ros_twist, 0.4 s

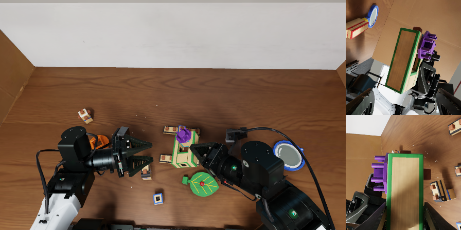R 223 -44 257, 54 71 -45, -16 -43 -89, 31. L 219 89 243, 23 -97 -12, 39 -2 92, 56. Camera 54 4 754, 49 3 -87, 3 -100 -2

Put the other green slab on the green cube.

right_twist: {linear: {x: -0.003, y: 0.001, z: -0.013}, angular: {x: -0.50, y: -0.40, z: 0.54}}
right_gripper: {position: 0.000}
left_twist: {linear: {x: -0.001, y: 0.000, z: 0.002}, angular: {x: 0.00, y: -0.01, z: 0.00}}
left_gripper: {position: 0.057}
